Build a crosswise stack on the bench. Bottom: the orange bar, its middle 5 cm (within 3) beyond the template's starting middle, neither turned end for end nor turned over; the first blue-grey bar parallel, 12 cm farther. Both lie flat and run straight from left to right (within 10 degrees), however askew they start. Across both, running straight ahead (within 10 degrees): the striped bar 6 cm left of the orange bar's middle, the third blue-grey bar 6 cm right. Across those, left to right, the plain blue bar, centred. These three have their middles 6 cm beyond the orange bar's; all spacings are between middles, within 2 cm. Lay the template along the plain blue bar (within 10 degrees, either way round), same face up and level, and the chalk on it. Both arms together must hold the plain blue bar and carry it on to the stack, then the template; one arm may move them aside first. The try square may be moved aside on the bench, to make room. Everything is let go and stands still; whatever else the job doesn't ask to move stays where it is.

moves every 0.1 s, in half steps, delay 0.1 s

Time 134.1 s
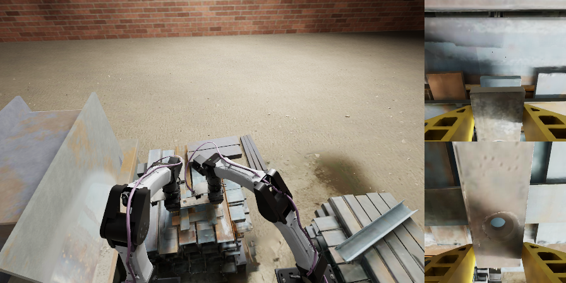C545 R501706361502600499482502598040 L456705353498600498482502598040

R497508504 L505516507
R497508504 L505516505
R498510502 L505518505
R498504502 L505512505
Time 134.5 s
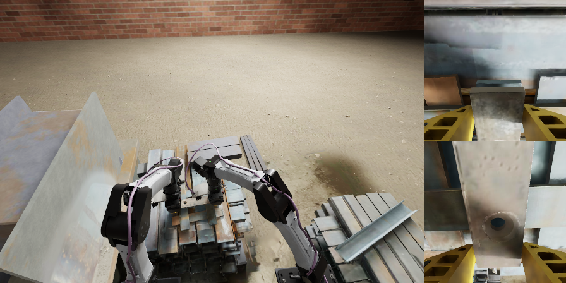C545 R502708362502600499482501598040 L457708353498600499482501598040

R496498501 L505506505
R496496501 L504504503
R496496501 L504504503
R496498501 L504504503
R496496499 L504504503
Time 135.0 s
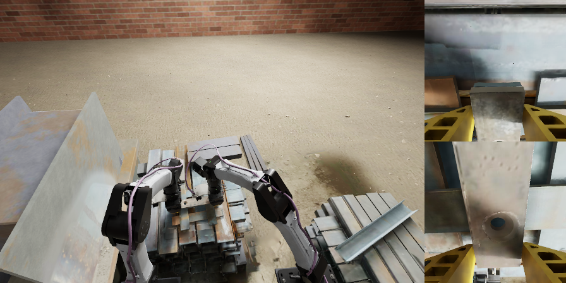C545 R502709362503600500482501598040 L457708353499600499482500598040

R496498499 L504502503
R494498499
R494496497
R494496497
